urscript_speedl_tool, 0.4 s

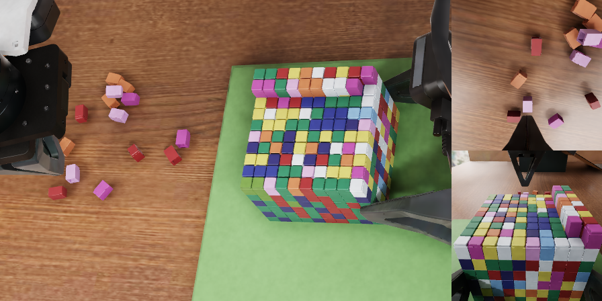R -151 670 336, -98 14 17, 17 0 99, 81. L -393 665 372, 0 100 -1, 100 0 4, 0. Camera 698, -33 83 44, 93 37 0

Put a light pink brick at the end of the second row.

speedl(in_tool([0.000, 0.000, 0.000, 0.00, 0.00, 0.00]), a=5) # right
rq_move(44) # right
speedl(in_tool([-0.001, 0.001, 0.010, -0.01, 0.00, 0.00]), a=5) # left
rq_move(218) # left
